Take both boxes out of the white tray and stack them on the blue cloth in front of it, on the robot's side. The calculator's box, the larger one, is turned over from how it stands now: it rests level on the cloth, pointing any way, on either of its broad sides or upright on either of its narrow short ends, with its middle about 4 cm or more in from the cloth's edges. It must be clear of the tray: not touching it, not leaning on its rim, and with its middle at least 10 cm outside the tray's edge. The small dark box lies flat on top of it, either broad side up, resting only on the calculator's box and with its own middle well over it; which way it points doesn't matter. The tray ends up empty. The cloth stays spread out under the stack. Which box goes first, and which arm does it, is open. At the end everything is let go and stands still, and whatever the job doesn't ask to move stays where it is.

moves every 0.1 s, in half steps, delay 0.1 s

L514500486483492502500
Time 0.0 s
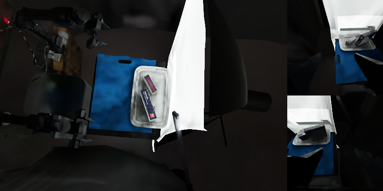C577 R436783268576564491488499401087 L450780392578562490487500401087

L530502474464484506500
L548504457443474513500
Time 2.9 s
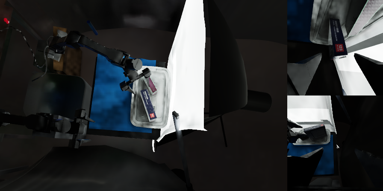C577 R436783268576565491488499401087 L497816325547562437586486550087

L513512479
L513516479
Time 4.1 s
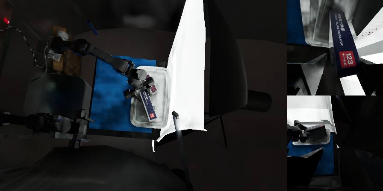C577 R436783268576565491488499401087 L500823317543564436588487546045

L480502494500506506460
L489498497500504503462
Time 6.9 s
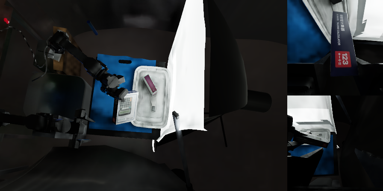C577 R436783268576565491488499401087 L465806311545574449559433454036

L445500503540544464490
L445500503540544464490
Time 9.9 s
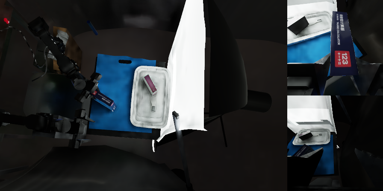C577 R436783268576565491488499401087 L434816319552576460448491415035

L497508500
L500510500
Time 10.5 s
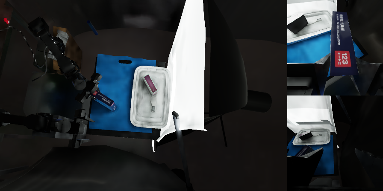C577 R436783268576565491488499401087 L434817319552575460448490415035

L499514501
L499516501
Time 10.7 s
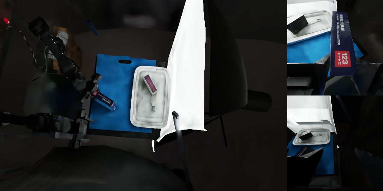C577 R436783268576565491488499401087 L434818319553574459448490415035

L500500500500500500490
L500500500
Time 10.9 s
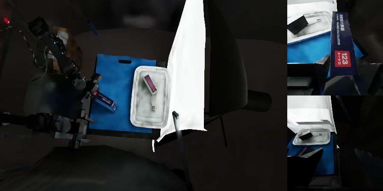C577 R436783268576565491488499401087 L434818319553574459448490415035

L500504500
L499508501
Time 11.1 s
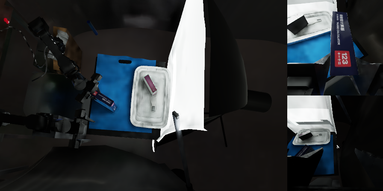C577 R436783268576565491488499401087 L434818319553574459448490415035

L499506501
L499506501501500501540
L499506501501500501540
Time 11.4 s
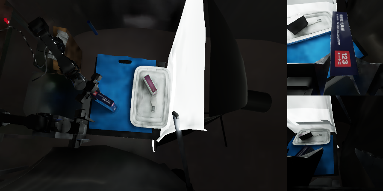C577 R436783268576565491488499401087 L434818319553574459448490415037

L500504500500500500540
L499504501501500501528
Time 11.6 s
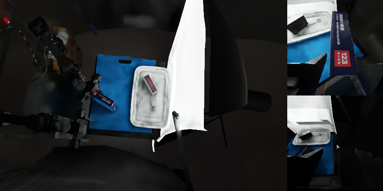C577 R436783268576565491488499401087 L434818319553574459448490415079

L499502501501500501508
L500500500500500500505
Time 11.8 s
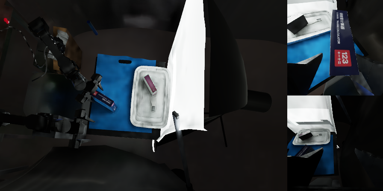C577 R436783268576565491488499401087 L434818319553575460448491415088

hold
hold
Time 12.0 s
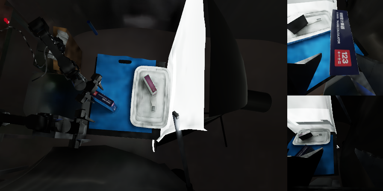C577 R436783268576565491488499401087 L434818319553575459448490415086

hold
hold
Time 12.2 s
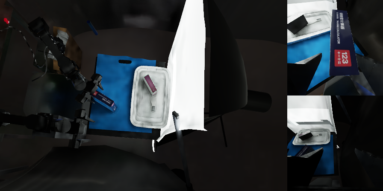C577 R436783268576565491488499401087 L434818319553575459448490415086

L486472511
L470446520
L452412534
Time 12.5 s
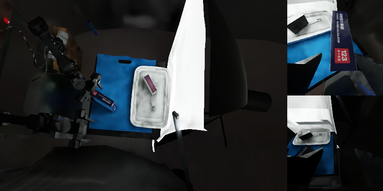C577 R436783268576565491488499401087 L431813321553575459448490415086

L444396545
L490408562499488501500
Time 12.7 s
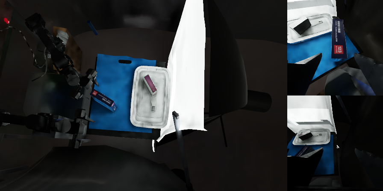C577 R436783268576565491488499401087 L426803325553575459448490415086

L542426573497478503500
L577450590496468504500
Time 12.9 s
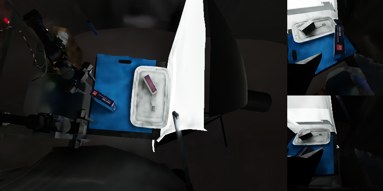C577 R436783268576565491488499401087 L429795332555575463455489411086

L583464595496466507500
L582474601494464506500
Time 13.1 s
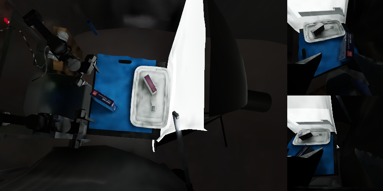C577 R436783268576565491488499401087 L438791342558575468466487407086

L577476607494464506500
L572480611496466504500
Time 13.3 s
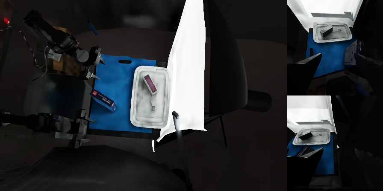C577 R436783268576565491488499401087 L446789353561575475479484403086

L569482613496470504500
L577492609500482506500
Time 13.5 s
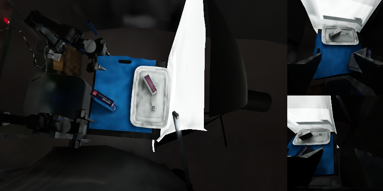C577 R436783268576565491488499401087 L455786367562576481492483402086

L581500605506492506500
L594526573513520505500
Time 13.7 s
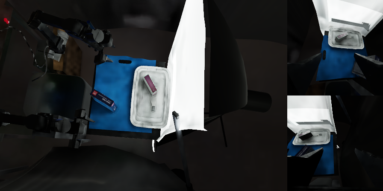C577 R436783268576565491488499401087 L461787375561578483494483402086

L606546542518546505500
L602570497520566503500
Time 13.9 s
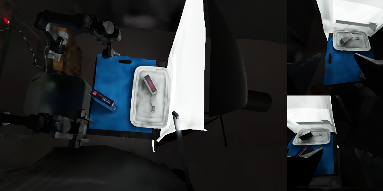C577 R436783268576565491488499401087 L472791380557580480481489403086

L591582465518576499500
L578594445516578496500
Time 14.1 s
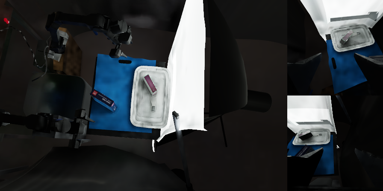C577 R436783268576565491488499401087 L481800377549582471457495410086

L574598444513574493500
L564604445510564490500
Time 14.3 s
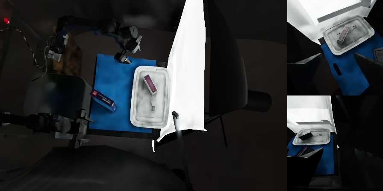C577 R436783268576565491488499401087 L489810372542583463434500425086

L558608445506558489500
L541586453502538493500
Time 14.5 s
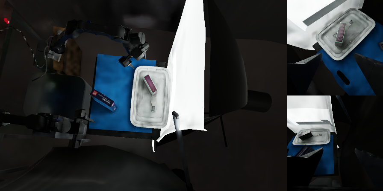C577 R436783268576565491488499401087 L495824365536582455418504442086

L528566462499522496500
L515532481499508499500
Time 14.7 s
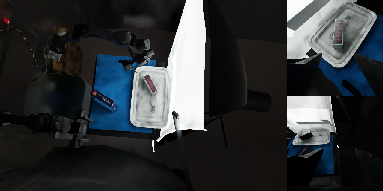C577 R436783268576565491488499401087 L497828362534582454416504446086

L504510493
hold
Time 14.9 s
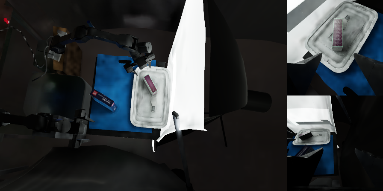C577 R436783268576565491488499401087 L497830361533582453415504447086

hold
hold
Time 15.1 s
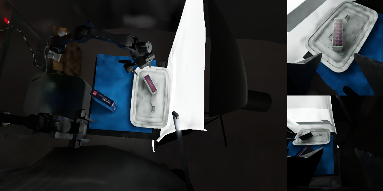C577 R436783268576565491488499401087 L497830361533582453415504447086

hold
L506508492
L512516486500500497500
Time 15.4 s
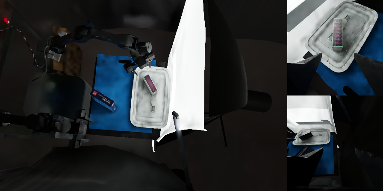C577 R436783268576565491488499401087 L498830361533581453415504447086

L513520482
L513520482499500496500
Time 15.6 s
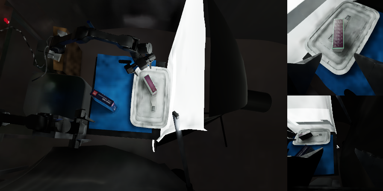C577 R436783268576565491488499401087 L499832359535581453415506448086

L513520485
L512524486
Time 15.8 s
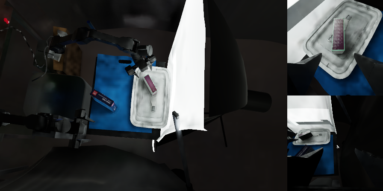C577 R436783268576565491488499401087 L500834357536580452415507448086

L510522485
L512522486
